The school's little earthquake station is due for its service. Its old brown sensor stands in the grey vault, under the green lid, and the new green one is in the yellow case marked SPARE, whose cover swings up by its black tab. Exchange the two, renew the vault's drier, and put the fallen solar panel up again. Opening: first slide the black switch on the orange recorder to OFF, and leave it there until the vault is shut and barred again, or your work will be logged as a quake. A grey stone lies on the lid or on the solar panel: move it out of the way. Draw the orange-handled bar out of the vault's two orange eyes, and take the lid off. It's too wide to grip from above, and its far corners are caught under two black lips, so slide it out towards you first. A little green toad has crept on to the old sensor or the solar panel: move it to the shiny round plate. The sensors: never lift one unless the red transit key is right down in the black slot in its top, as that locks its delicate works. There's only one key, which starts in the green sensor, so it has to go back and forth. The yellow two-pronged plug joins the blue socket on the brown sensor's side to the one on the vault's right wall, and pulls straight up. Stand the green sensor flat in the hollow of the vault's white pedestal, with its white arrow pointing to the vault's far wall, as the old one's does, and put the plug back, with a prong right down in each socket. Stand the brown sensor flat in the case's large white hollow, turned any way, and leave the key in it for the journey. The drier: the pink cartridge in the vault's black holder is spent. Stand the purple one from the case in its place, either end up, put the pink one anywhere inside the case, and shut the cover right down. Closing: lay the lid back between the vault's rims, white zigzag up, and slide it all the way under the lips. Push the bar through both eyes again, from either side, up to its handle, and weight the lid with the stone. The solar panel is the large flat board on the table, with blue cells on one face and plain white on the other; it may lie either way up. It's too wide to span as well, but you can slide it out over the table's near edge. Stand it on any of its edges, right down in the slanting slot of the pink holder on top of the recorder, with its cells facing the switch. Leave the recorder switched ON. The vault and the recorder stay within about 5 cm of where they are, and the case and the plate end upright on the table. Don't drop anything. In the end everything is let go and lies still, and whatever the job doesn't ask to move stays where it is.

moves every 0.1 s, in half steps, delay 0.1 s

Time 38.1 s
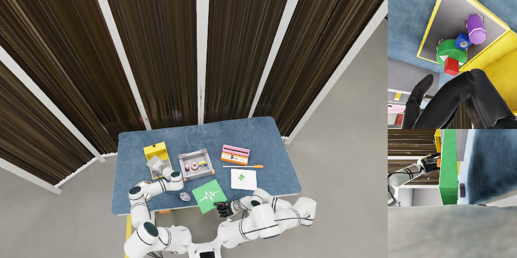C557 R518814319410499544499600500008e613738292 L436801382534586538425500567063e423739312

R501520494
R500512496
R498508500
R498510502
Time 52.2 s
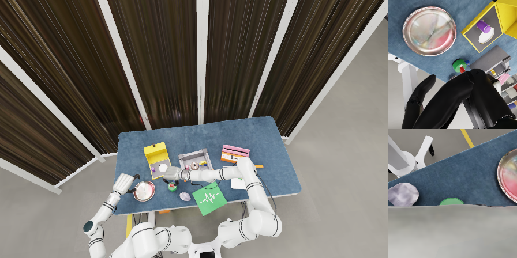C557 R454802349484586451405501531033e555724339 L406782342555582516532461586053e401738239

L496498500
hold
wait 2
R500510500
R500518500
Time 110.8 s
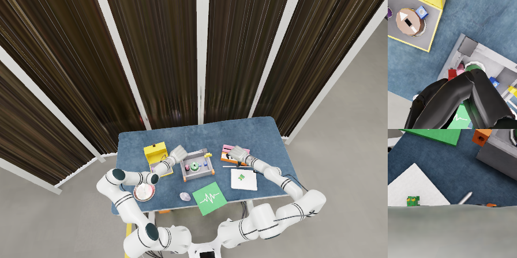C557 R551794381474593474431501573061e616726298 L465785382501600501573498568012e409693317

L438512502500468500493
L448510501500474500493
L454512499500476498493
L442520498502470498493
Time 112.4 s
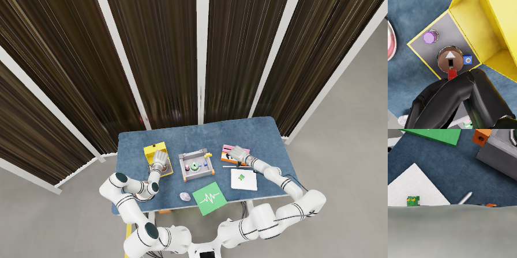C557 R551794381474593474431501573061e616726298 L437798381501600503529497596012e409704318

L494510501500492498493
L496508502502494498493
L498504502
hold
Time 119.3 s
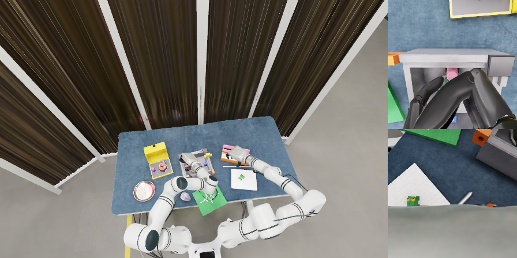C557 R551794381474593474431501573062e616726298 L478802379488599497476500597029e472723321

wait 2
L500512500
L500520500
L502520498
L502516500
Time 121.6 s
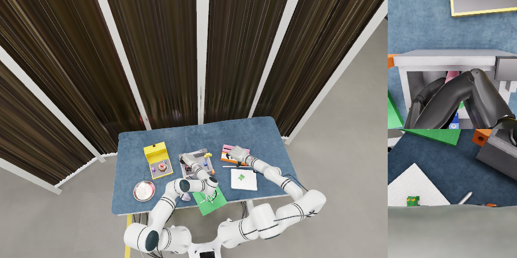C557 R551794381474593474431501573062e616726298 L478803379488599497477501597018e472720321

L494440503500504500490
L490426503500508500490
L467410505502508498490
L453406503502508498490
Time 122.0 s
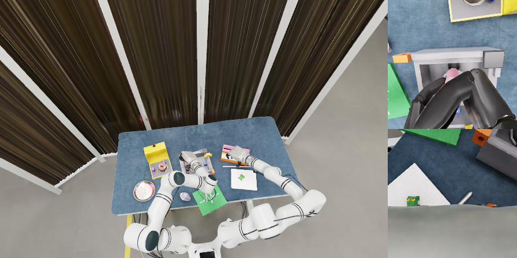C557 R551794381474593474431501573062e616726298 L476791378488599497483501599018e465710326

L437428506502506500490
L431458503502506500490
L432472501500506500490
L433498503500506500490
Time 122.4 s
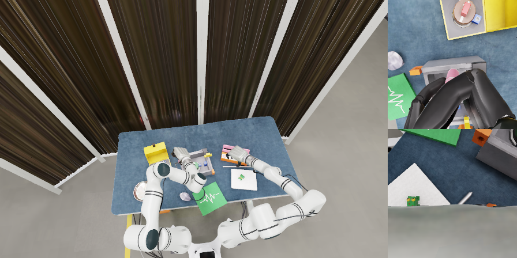C557 R551794381474593474431501573062e616726298 L464780378488599497489501599018e451700329

L433524503502506500490
L436536497500506502490
L450544499500508502490
L460556500500508500490
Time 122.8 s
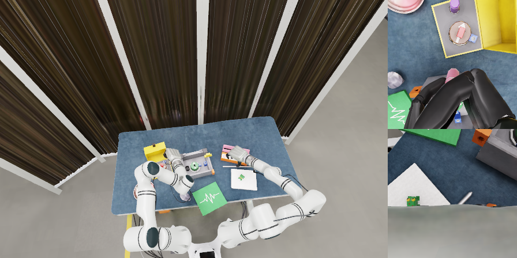C557 R551794381474593474431501573062e616726298 L453786378488599499494500600018e441701330

L466564494498508500490
L476560496498508502490
L488552499500506502490
L494546497500504500490
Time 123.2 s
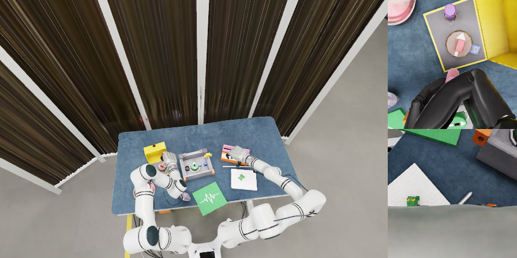C557 R551794381474593474431501573062e616726298 L448799378488599499500501600018e438708329

L494536497
L494530497498504500490
L494524499
L494516499
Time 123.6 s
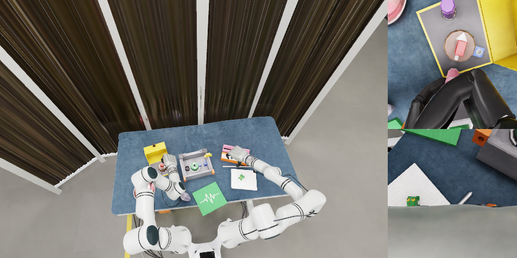C557 R551794381474593474431501573062e616726298 L448804378488599499502502600018e438712328

L496512500
L498514498
L498510498
L498510498
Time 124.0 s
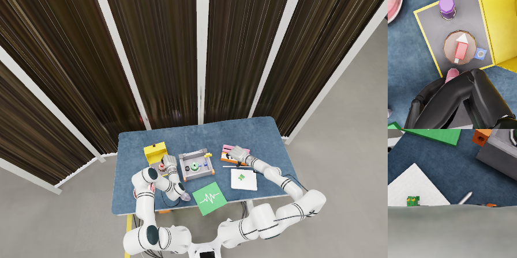C557 R551794381474593474431501573062e616726298 L448806378488599499502502600018e438715328

L496512500
L498514498
L498510500
L498506500500500500519
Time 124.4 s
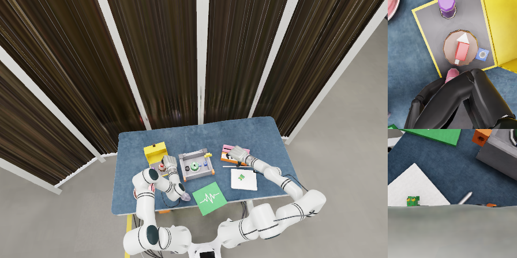C557 R551794381474593474431501573062e616726298 L448808378488599499502502600019e438716328

L496502500500500500519
L498502498500500500510
hold
hold
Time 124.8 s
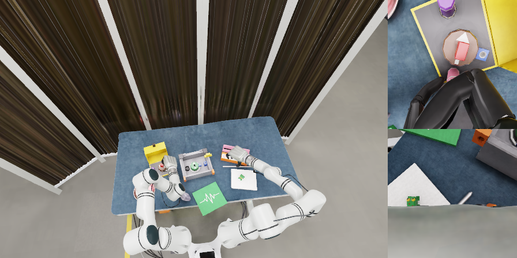C557 R551794381474593474431501573062e616725299 L448808378488599499502502600027e438716328

hold
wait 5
R487478505500508500489 L498480500
R469462505500512500489 L498460500
R495464512509504487500 L497466508
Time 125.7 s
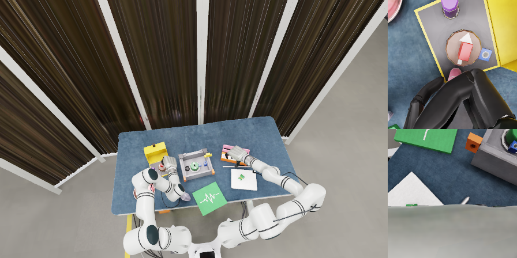C557 R546790381471592475435500576057e612711309 L447805377488599498502502600027e437713328

R490476521505516490486 L481468506502492500505
R455478524503520494486 L464460498502484500505
R442478518502514496500 L461456504502484500500
R444484518502514496494 L450480501502486500500
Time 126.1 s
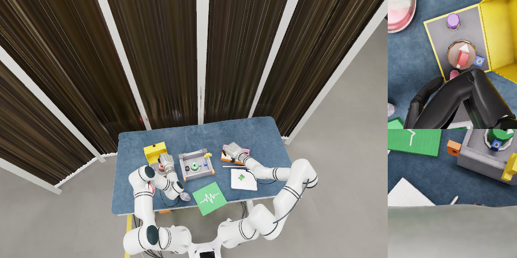C557 R541786385472594480444501583042e601695324 L442799377488599498494501600028e434709328

R440492520502518498493 L436496497502484500500
R430494519502516498500 L424502494500484502500
R428500519502516498500 L430518497500482500500
R432504519502518498500 L438532498502482500500
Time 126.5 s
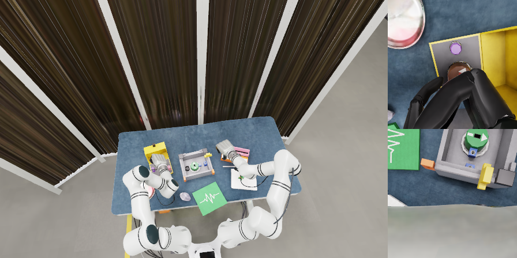C557 R529785389471595485457501590036e586694334 L428799377488599498483500598028e429708327

R440506518502516498500 L452536495500486500500
R457502512502510498500 L470524497498492500500
R465506510500508498500 L488510499
R471512511500510498500
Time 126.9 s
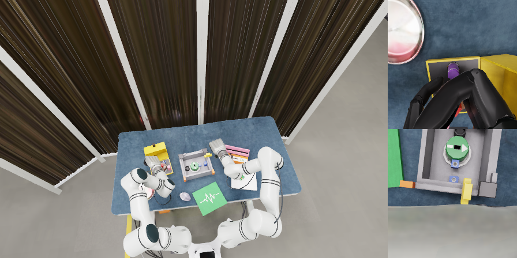C557 R520787392472595488466501594036e573697339 L421804376488599497476500597029e427712326

R471512509502508500500
R475510505502506500500
R481508504500506498500
R483508504
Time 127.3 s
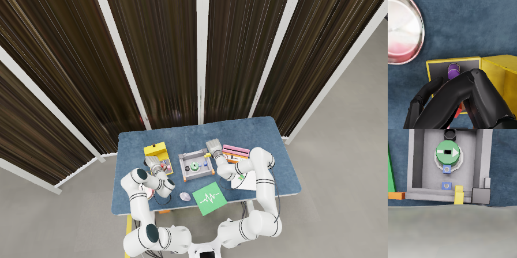C557 R515789394472596491471501596036e566700341 L422805376488599497476500597029e427712326

R485506505500504500500
R487506505
R485506505502504500500
R490504503
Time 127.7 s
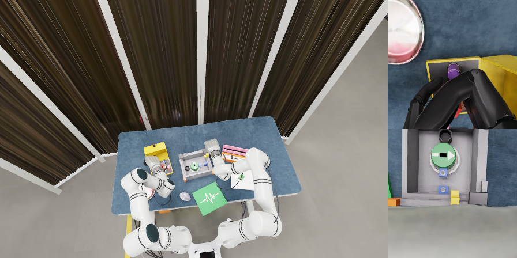C557 R513790395472596492473500596036e563701341 L422805376488599497476500597029e427712326

R494502499
hold
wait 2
R498510500500502500500
R500520500
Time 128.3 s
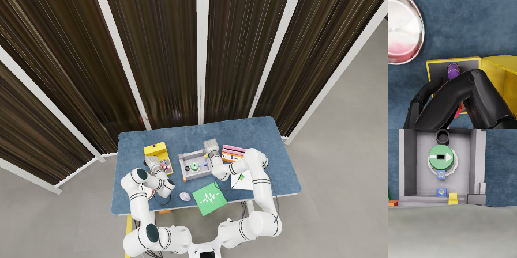C557 R512791395472596492474500597036e561703342 L421805376488599497476501597029e427712326

R500522500
R502518500498502500500
R502514500
R502516498
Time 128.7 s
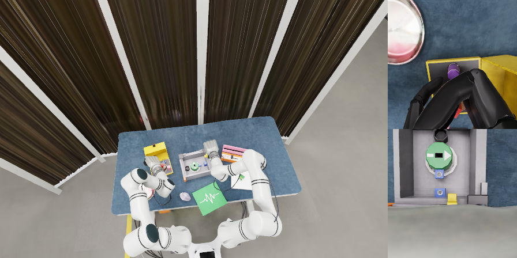C557 R512794395471595492476501597036e560705342 L421805376488599497476501597029e427712326

R502516500500502498500
R500516498
R500508500500500500466
R502502500500500500466
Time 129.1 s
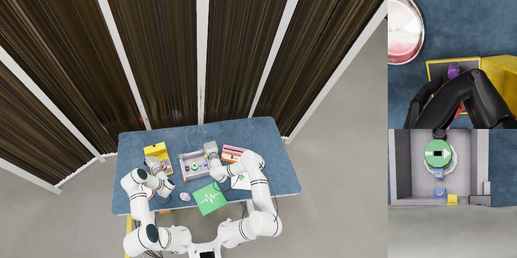C557 R512797395472596492476501597013e559707342 L421805376488599497476501597029e427712326

R504500500500500500491
R504500500500500500491
R502500502500500500491
hold
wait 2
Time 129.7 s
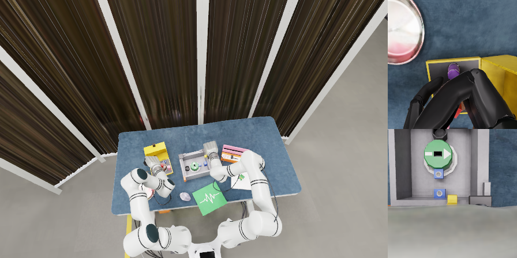C557 R512797395472596492476501597013e560706342 L421805376488599497476501597029e427712326

hold
R502484500
R502466500
R494440499
R488426495502498500491
R470436479504496502491
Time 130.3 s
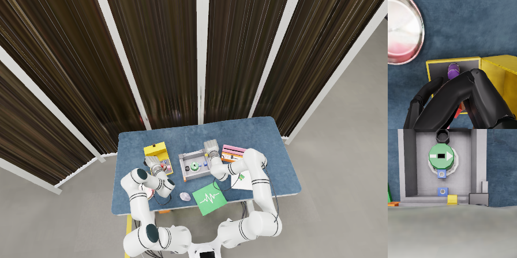C557 R512787394472596491476502597013e560701341 L421805376488599497476501597029e427712326

R458452463502496502491
R461472466
R476514481
R483552486502498500491
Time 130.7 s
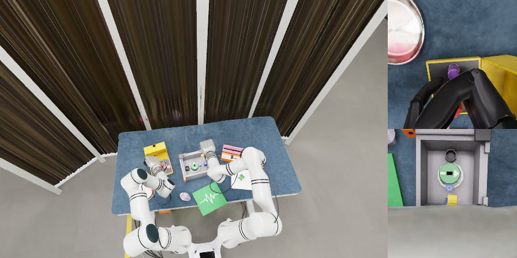C557 R505784389471595493474500597013e556698341 L421805376488599497476501597029e427712326

R484568478
R490544485498496500491
R495536493
R498536500
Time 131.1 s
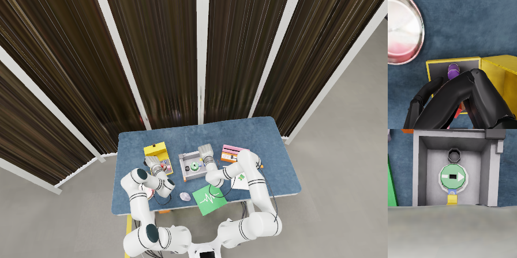C557 R504792387471595492472500596013e554705341 L421805376488599497476501597029e427712326

R499538494
R496530496
R496524496
R496520496
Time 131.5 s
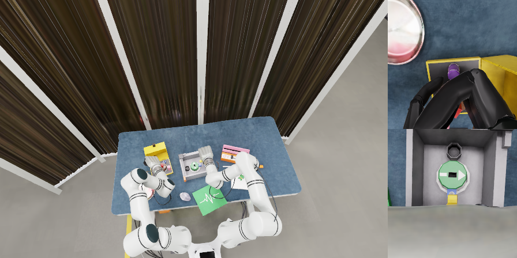C557 R504798386472596491472500596013e553710341 L421805376488599497476501597029e427712326

R496518498
R496516498500498500491
R498516496
R498516498
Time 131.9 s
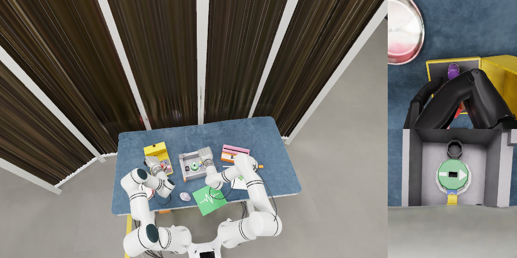C557 R504801386472596491472500596013e552712341 L421805376488599497476501597029e427712326

R498510498
R498506498
hold
hold
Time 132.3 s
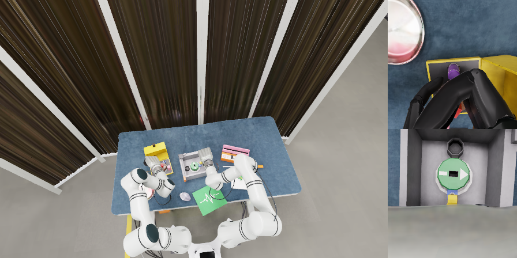C557 R503803386472596491471500596013e552713341 L421805376488599497476501597029e427712326

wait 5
R498504500492500497491
R500508502484500494491
R497504506490500499491
R497504506
R498508502
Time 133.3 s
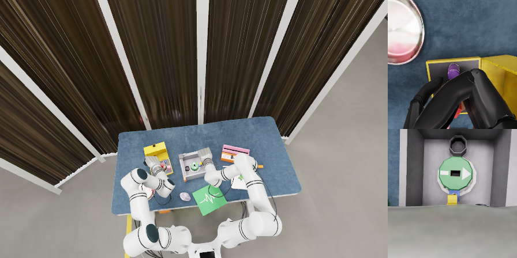C557 R503804386474595485471508596013e552712341 L421805376488599497476501597029e427712326

R498510500
R500512500
R500516498
R500514498
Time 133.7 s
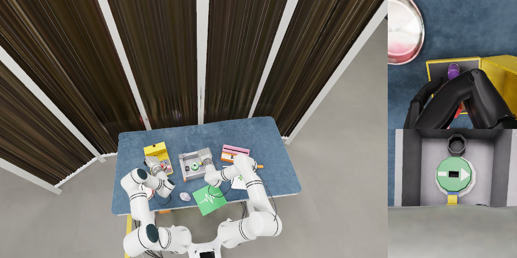C557 R503807386474595485471508596013e552713341 L421805376488599497476501597029e427712326

R500508498
hold
hold
hold
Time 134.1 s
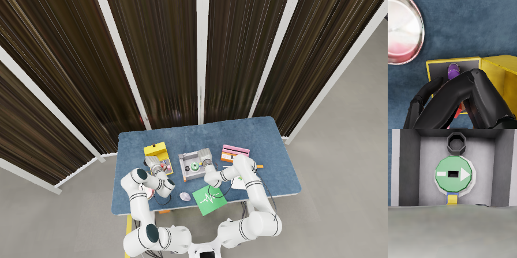C557 R503807386474595485471507596013e552714341 L421805376488599497476501597029e427713326

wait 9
L500510500
L500518502
L502522500
L502518500
L500514498
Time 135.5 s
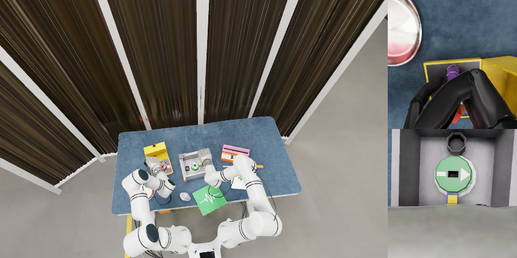C557 R503807386474595485471507596013e552714341 L422808376488599496476501597029e427715326

L500514498
L500516500
L502514500
L500508500500500500476
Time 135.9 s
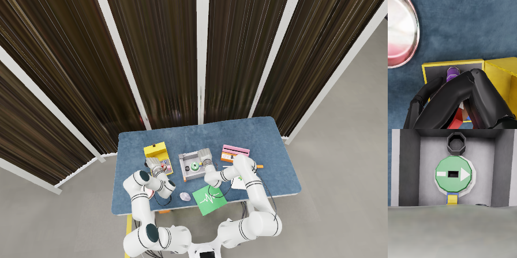C557 R503807386474595485471507596013e552714341 L421811376488599496476501597024e428717325

L500502500502500500476
L500500500502500500492
L500500500500500500493
L500500500500500500493
